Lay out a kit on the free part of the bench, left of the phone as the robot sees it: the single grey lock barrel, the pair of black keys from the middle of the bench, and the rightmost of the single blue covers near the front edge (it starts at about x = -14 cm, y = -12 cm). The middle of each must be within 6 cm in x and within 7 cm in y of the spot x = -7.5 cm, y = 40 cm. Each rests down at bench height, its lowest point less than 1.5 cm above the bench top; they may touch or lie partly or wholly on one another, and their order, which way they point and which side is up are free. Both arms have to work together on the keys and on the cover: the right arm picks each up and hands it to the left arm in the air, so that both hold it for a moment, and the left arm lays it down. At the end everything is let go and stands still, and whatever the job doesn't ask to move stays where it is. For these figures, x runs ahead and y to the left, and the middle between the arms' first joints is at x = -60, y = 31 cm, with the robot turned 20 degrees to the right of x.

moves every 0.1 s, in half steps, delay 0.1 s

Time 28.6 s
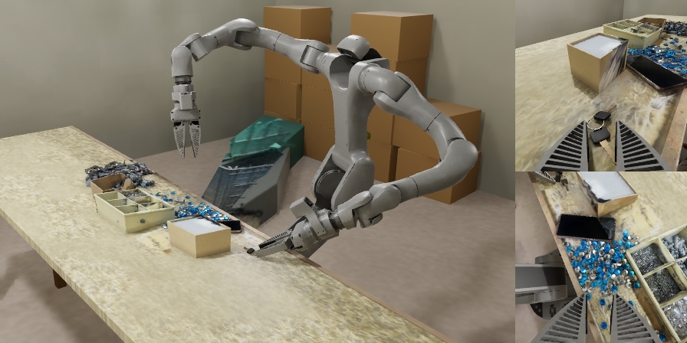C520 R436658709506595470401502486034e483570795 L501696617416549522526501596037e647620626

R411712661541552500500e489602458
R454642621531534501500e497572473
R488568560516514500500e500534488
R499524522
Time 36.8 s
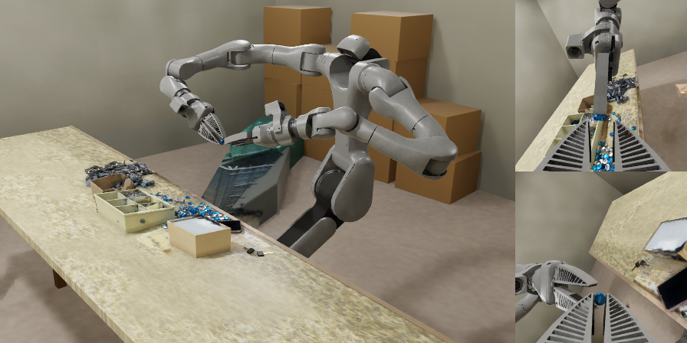C520 R471631685555536425446584501014e483588796 L477632680419531550559539571031e626612611

hold
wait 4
L492502502
L484504505
L487500499
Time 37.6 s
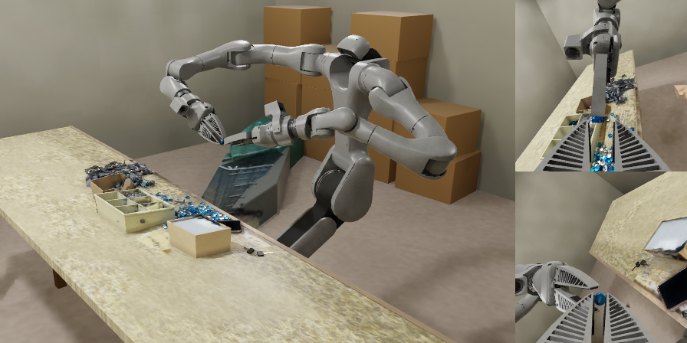C520 R472631684555536425447585501014e483588796 L476632682420531550559538571031e625612610

L487498499
L487502502
L486502501
L487502499
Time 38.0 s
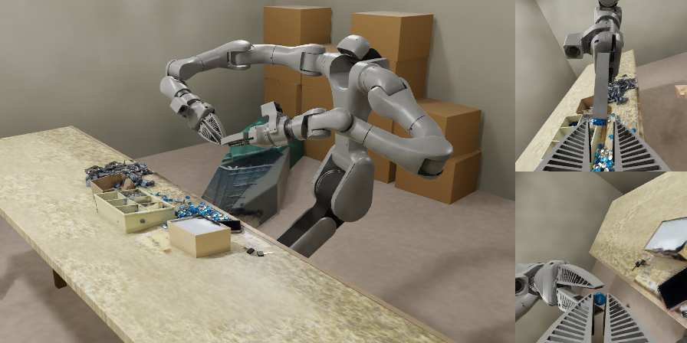C520 R472631684555536425447585501014e483588796 L474633682420531550559538571031e622611609

L488500500
L490500501
L492502502
L494502499500500500495
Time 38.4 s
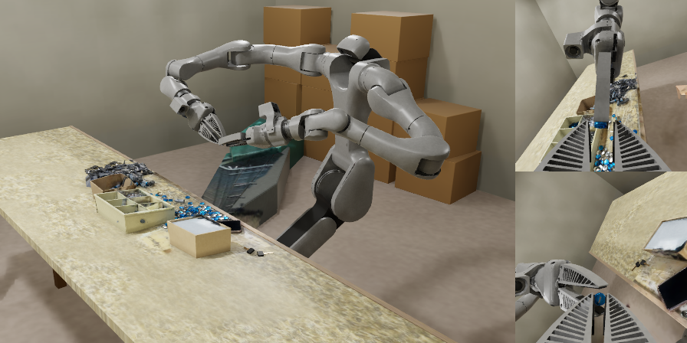C520 R472631684555536425447585501014e483588796 L472633683420531551559539571031e620611608

L496500498500500500495
L498500499500500500495
L500502500500500500495
L500502500500500500495
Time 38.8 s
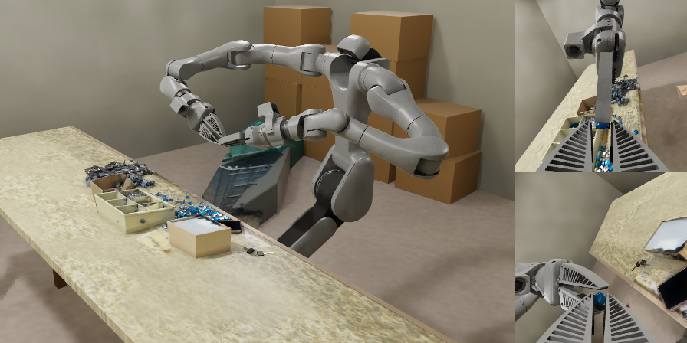C520 R472631684555536425447585501014e483588796 L471633683419531550559539571023e619611608

L501502498500500500495
L501502498500500500495
L501502498500500500495
L501500498500500500495
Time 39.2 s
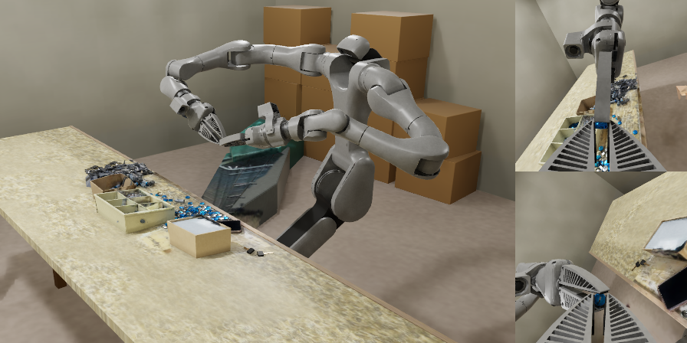C520 R472631684555536425447585501014e483588796 L471633683419531551559538571016e619611608

L500500500500500500495
L498500499500500500495
L498500499500500500495
L500500500500498500508
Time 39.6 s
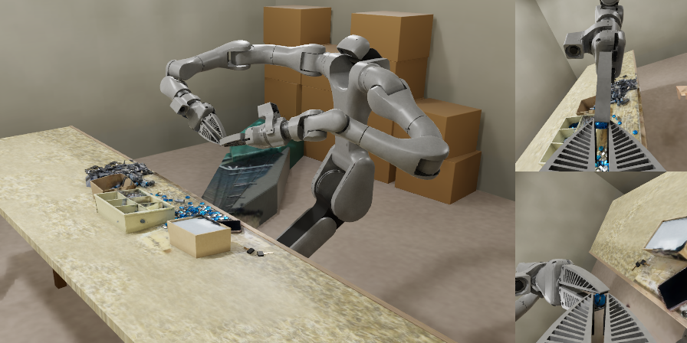C520 R472631684555536425447585501014e483588796 L471633683420531551559538571015e619611608

hold
hold
hold
hold
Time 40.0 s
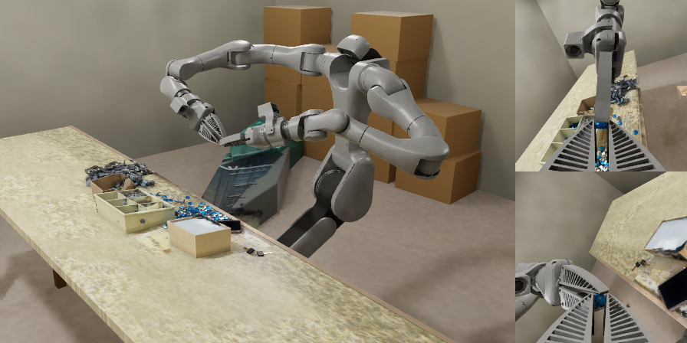C520 R472631684555536425447585501014e483588796 L471633683419531550559538571015e619611608

R500500500500500500514
R500500500500500500510
R500500500500500500506
hold
hold
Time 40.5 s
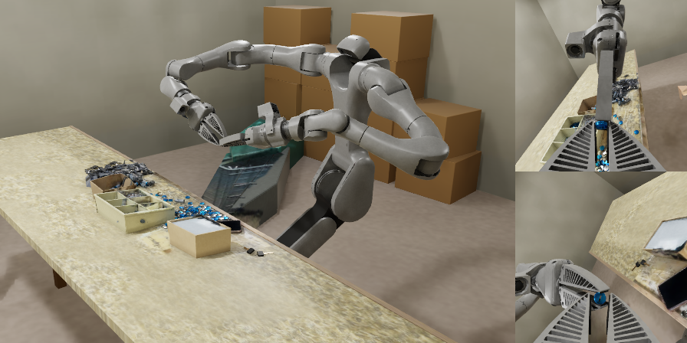C520 R472631684555536425447585501023e483588796 L471633683419531550558539571015e619611608

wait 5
L505498496
L510496494
L523504483498500495500
L532512474499498490500
L534538464498496483500
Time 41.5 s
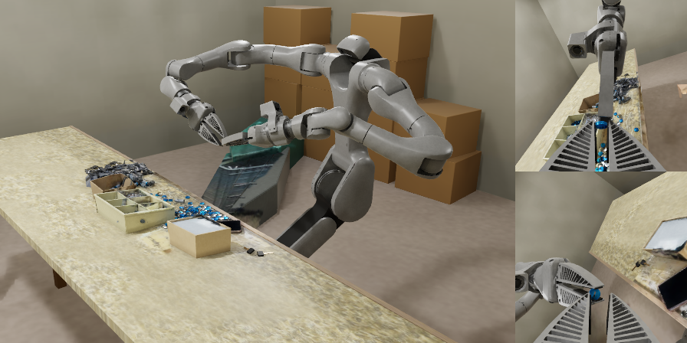C520 R472631684555536425447585501023e483588796 L474632680419532549559538571015e622610609

L531556460497494476500
L524552461496492477500
L521552457495492477500
L524556456496492475500
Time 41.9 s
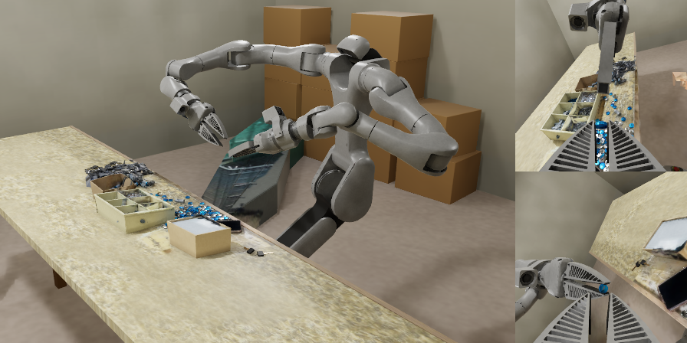C520 R472631684555536425447585501023e483588796 L480641673423545545561531573015e626608609

L522554451495490477500
L522552451495490477500
L524554452493492476500
L521550450493492476500
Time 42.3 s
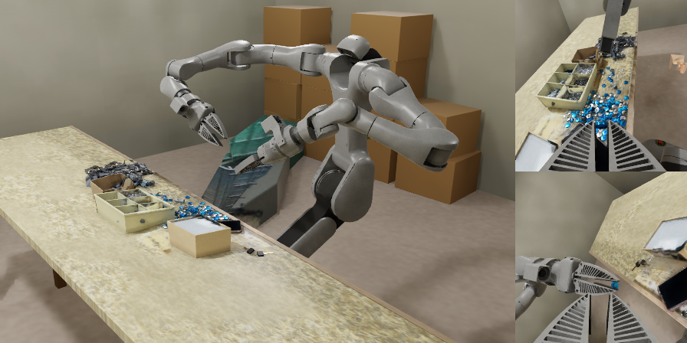C520 R472631684555536425447585501023e483588796 L485651665428557540561524576015e625604608

L521550450495492477500e480488491
L522554448495490477500e477490492
L517548448494490478500
L519548449492490477500
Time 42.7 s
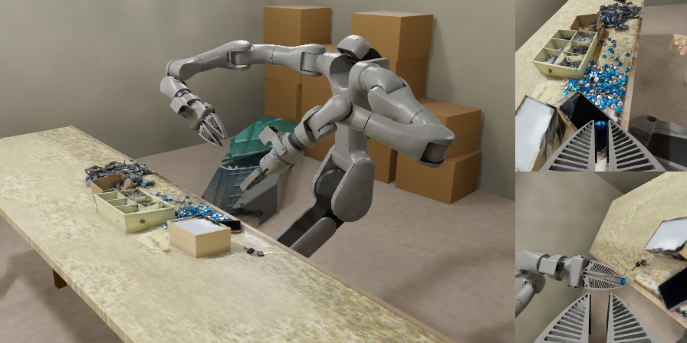C520 R472631684555536425447585501023e483588796 L491663655439572533560515579015e621600606

L519548444492490477500
L517544443494490478500
L517544443494490478500
L517544443492490477500e458480489
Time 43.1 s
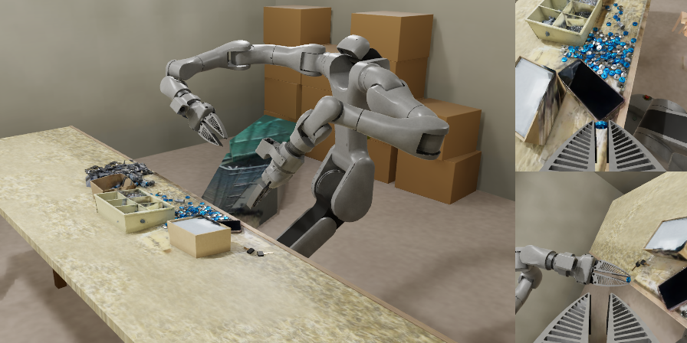C520 R472631684555536425447585501023e483588796 L496675647450582528557507582015e615593604

L514540441491490479500e456492489
L502530442493492484500
L499528444493492487500
L499526452494494490500
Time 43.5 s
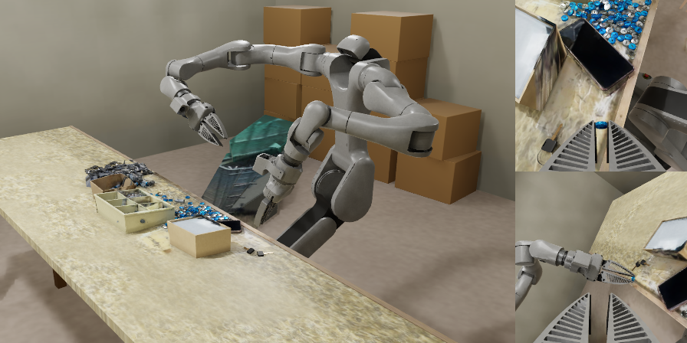C520 R472631684555536425447585501023e483588796 L502686639463590522553501585015e608591602

L492508473497496496500
L493510480
L499522481
L501528482
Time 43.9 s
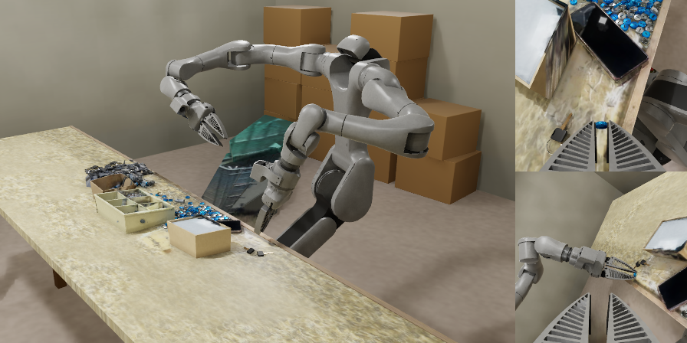C520 R472631684555536425447585501023e483588796 L502689634466592520551500586015e605592602

L501524487498500499500
L499514490
L495508493
L496508491
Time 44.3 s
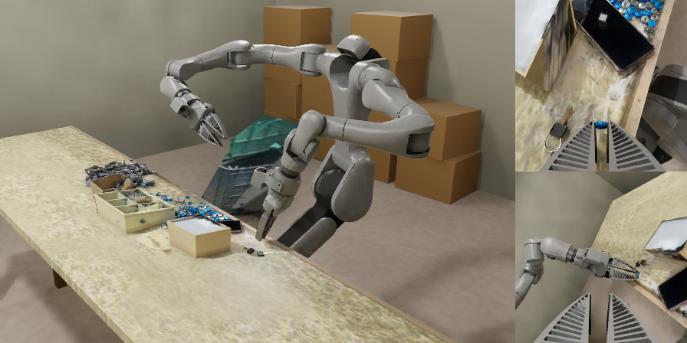C520 R472631684555536425447585501023e483588796 L503693632467592519551500586015e605592602

L498512492
L498514492e499516502
L497512494e499518502
L499510497
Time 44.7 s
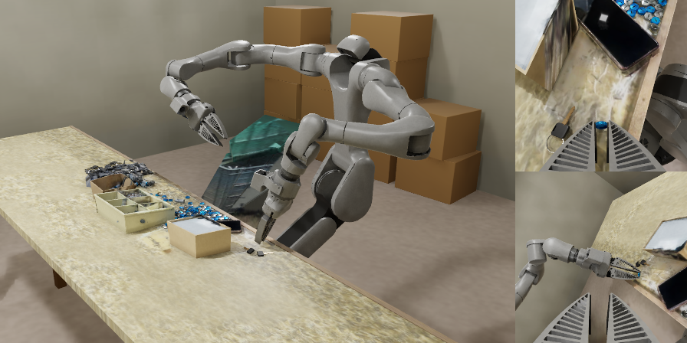C520 R472631684555536425447585501023e483588796 L502695631466592519552501586015e605593602

L499508493
L499504493500498500514
L497502496500500500510
L496500495500500500505
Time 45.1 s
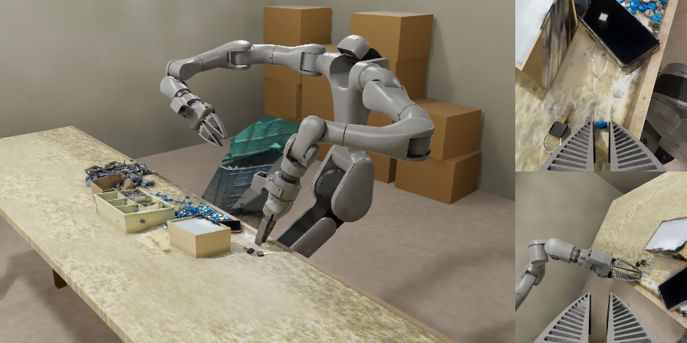C520 R472631684555536425447585501023e483588796 L503697631467592520551500586022e605594602

L496500495
L494498494
L497500496
L497500496
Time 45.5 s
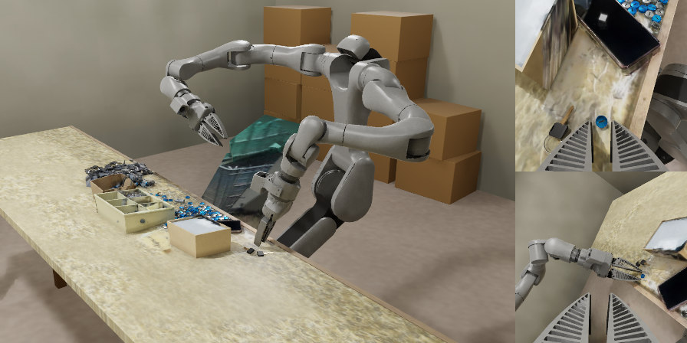C520 R472631684555536425447585501023e483588796 L502696631467592520551500586024e605594602

hold
hold
hold
hold
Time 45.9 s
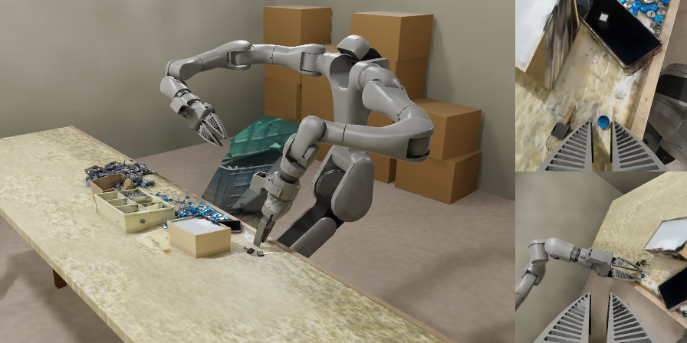C520 R472631684555536425447585501023e483588796 L502696631466592519551501586024e605594602

R485498510498504499500e502502508
R448496545498516499500e510504535
R404496591496532498500e524506573
R373494640496544498500e542508603
R362494677496554498500e559510617
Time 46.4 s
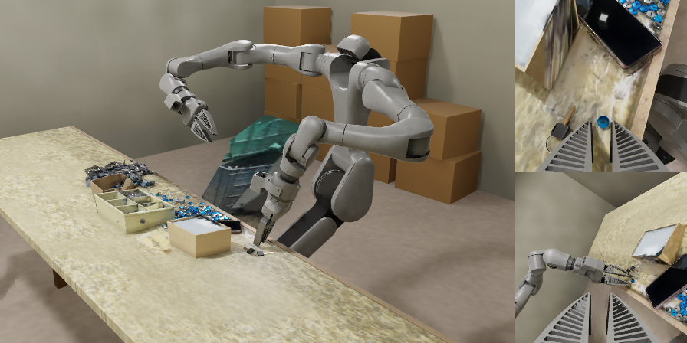C520 R459630696544534417448585507023e486589805 L502696631466592520551500586024e605595602

R370496704495558497500e577510622
R392498712495558497500e586512613
R419496697494552499500e586510593
R445496662496540500500e573508570
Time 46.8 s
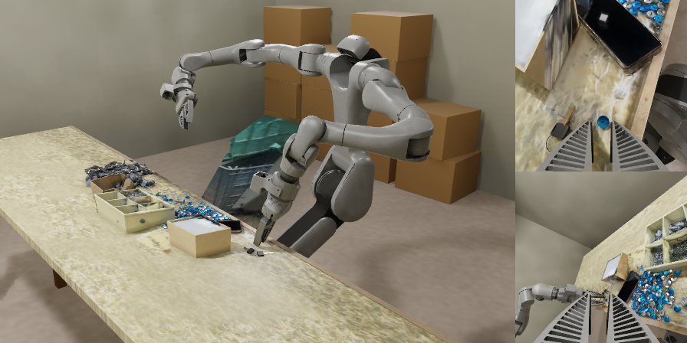C520 R436630734510531406455586524023e500590826 L502696631466592520551500586024e605595602

R472500605497526501500e547506539
R488496546497510501500e523502517
R497496510
hold
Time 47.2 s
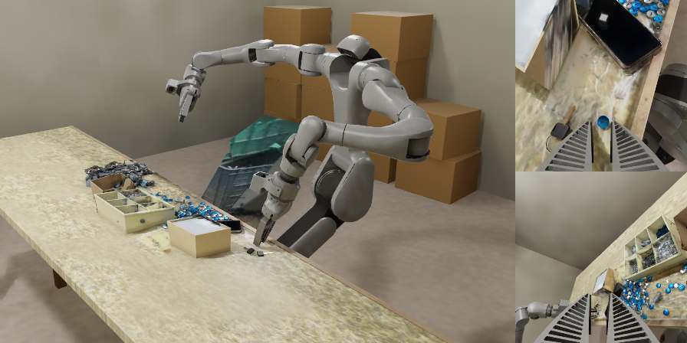C520 R431630752496529405459587529023e509592835 L502696631466592520551500586024e605595602

hold
hold
L502484501499498502500
L504468502501498503500
L502444513503496506500
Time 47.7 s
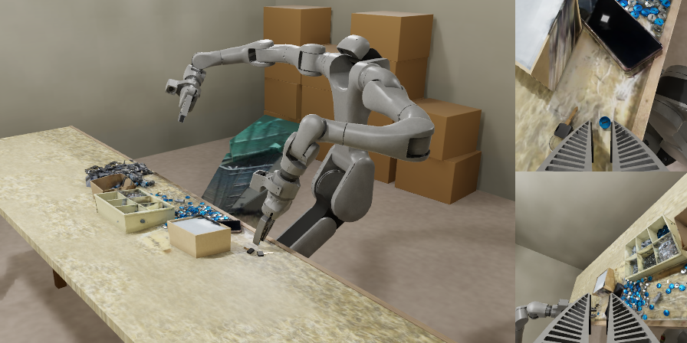C520 R431630752496529404459587528023e508592834 L501694630465592519550501586024e606594602

L500428521504494509500
L490456540503494506500
L478486556504496505500e474550497
L460478556504498509500
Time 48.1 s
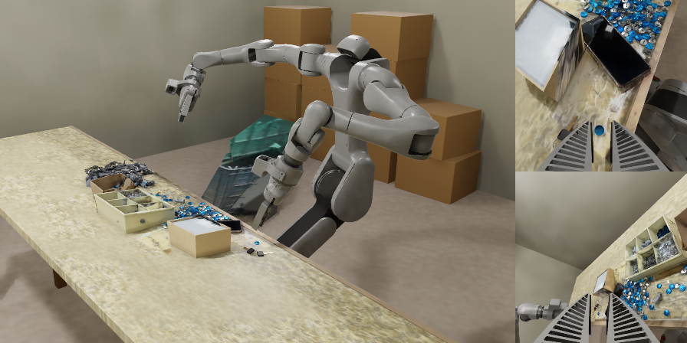C520 R431630752496529404459587528024e508591834 L500684635460590519546501589024e608594602

L452480554503496511500
L451490560502496508500e455512496
L444488556502496508500e449512497
L450478529501496510500
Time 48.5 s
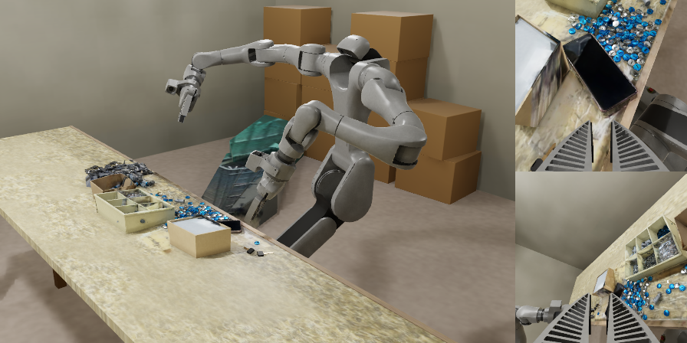C520 R431630752496529404459587528024e508591834 L493684647456588521544501590024e601601602

L452480538501496510500
L452490554504496509500
L447492562504498509500e452518504
L465494543503498506500e469490499
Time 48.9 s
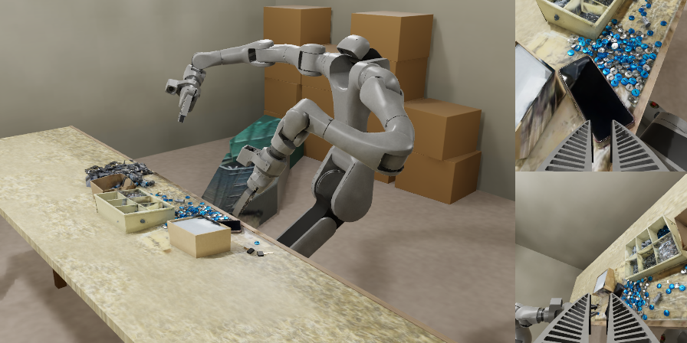C520 R431630752496529404459587528024e508591834 L484683656451585520542502591024e592606603

L456482535501496510500
L450488546501494510500
L447490564506496510500
L462488545505496507500e465490501
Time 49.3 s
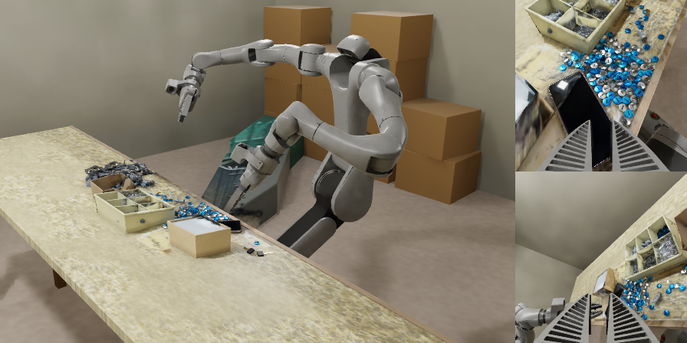C520 R431630752496529404459587528024e508591834 L476682664447582519539504592024e585608604

L463490546504496505500e463484500
L448482540501494510500
L443484558505494512500
L464492544505496507500
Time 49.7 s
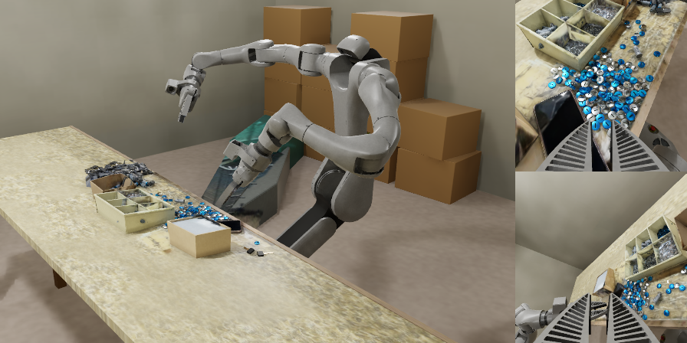C520 R431630752496529404459587528024e508591834 L468682674443580520537503593024e576609605

L463492543503496506500e460498510
L453494547503496506500e450498516
L439482553503494511500
L457486536502494508500
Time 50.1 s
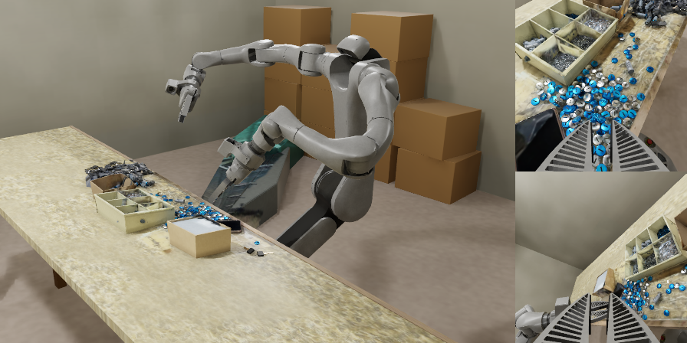C520 R431630752496529404459587528024e508591834 L461682683439577520534503594024e568612609

L464492544503496506500
L455494548503496506500
L450494562505496507500e451516535
L463492542503496506500
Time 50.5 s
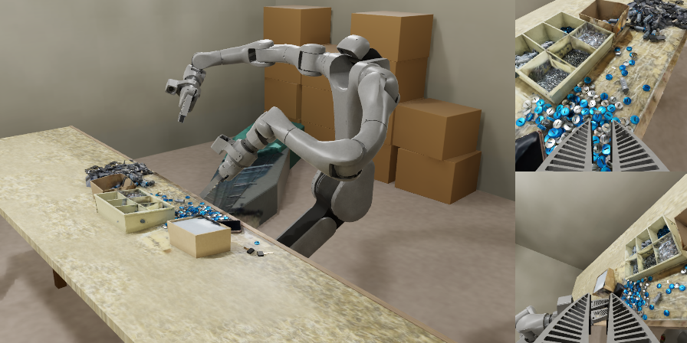C520 R431630752496529404459587528024e508591834 L453682692436574520532503595024e561616614

L461494538503494506505
L453504545504494509505
L448508558504494509500
L470504543504496505500
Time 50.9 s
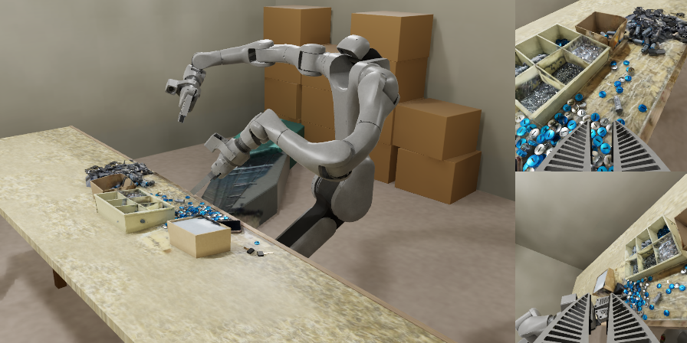C520 R431630752496529404459587528024e508591834 L444682701431570518529503596028e554619620

L473508533505496503500
L466516525504496505500
L470520529504498505500
L477516526
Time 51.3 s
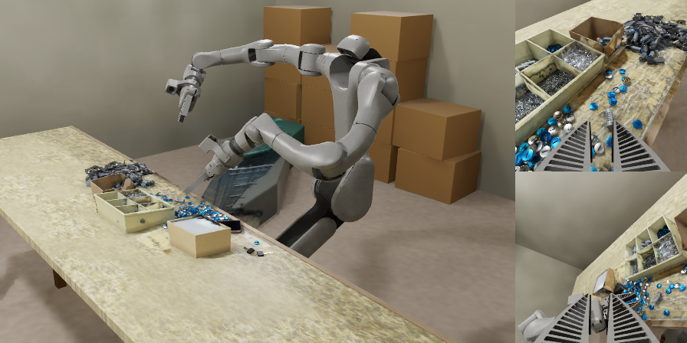C520 R431630752496529404459587528024e508591834 L438684706429568518527502596028e550622626

L482512520504496502500
L484508516
L486508513
L488506509501498503500
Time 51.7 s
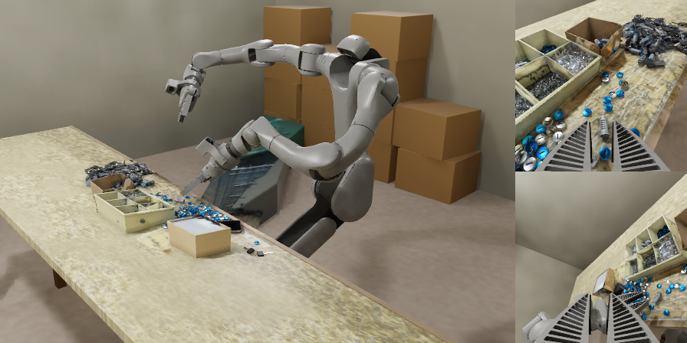C520 R431630752496529404459587528024e508591834 L434688710428567518525501597028e548624630

L489502508e502516513
L491504509e504518514
L495508509
L495508509502500501500
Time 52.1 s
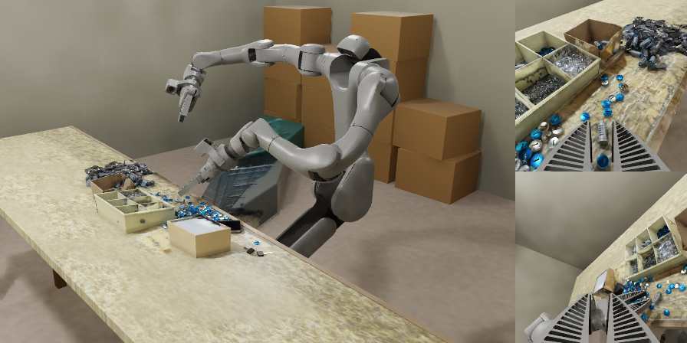C520 R431630752496529404459587528024e508591834 L432688712427566517525502597028e547626632

L495504504
L498504504
hold
hold
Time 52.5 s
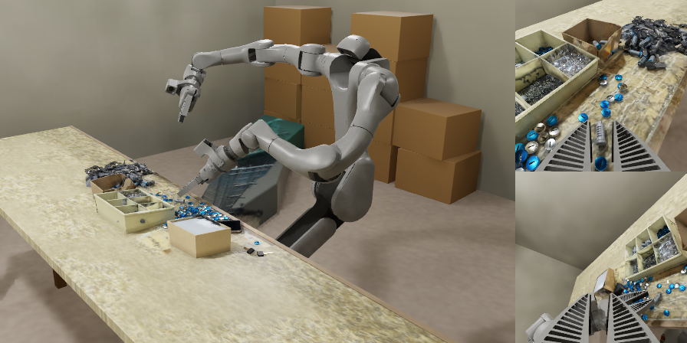C520 R431630752496529404459587528024e508591834 L431689713426565518525502597028e547627633

hold
L497506501
L496514500
L494522499
L492528498
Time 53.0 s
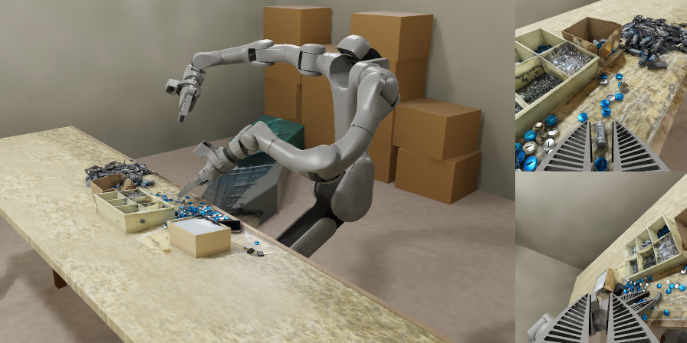C520 R431630752496529404459587528024e508591834 L431691713426565518525501597028e547627633

L492524498
L493518501
L495510502
L497506501
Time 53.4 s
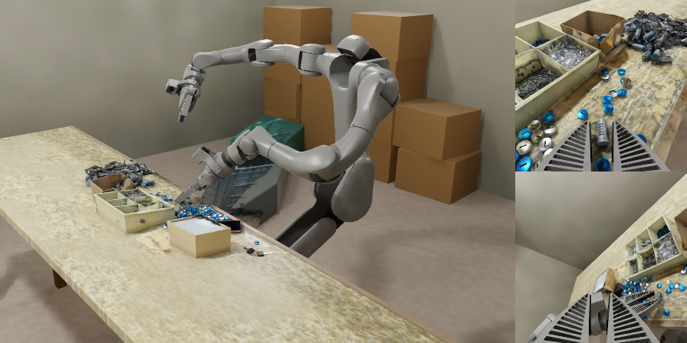C520 R431630752496529404459587528024e508591834 L429695712426565518525501597028e547628634

L497502501500500500495
L500502500500500500495e504508505
L500500500500500500494e504508505
L502502501501502498494
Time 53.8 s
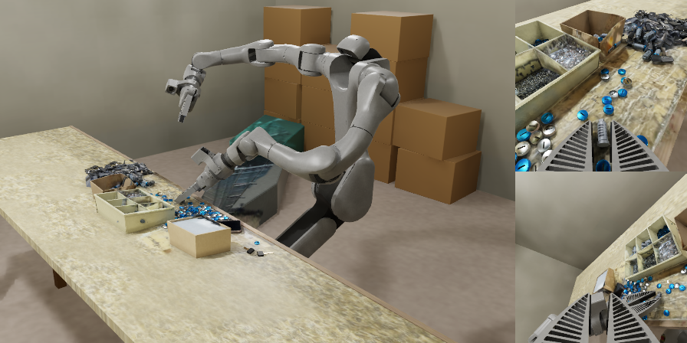C520 R431630752496529404459587528024e508591834 L429696712426565518524501597023e547628635

L502500501501502498494
L500500496500500500494
L501500498500500500494
L500500500500500500495
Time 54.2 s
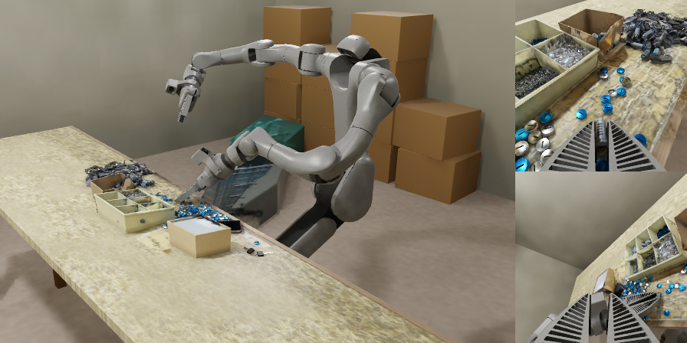C520 R431630752496529404459587528024e508591834 L429696713426565518525501597015e547629635

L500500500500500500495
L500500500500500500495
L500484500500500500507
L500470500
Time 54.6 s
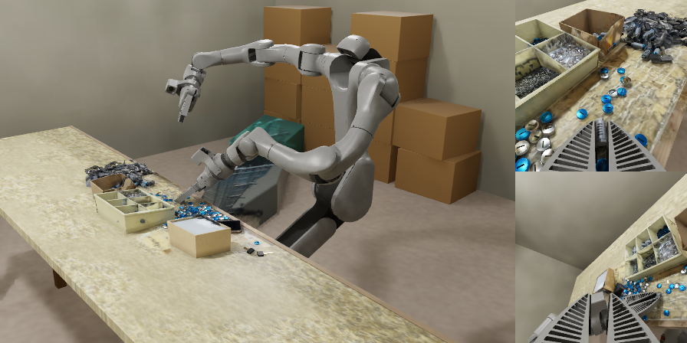C520 R431630752496529404459587528024e508591834 L429696712427565518525501597014e547628635

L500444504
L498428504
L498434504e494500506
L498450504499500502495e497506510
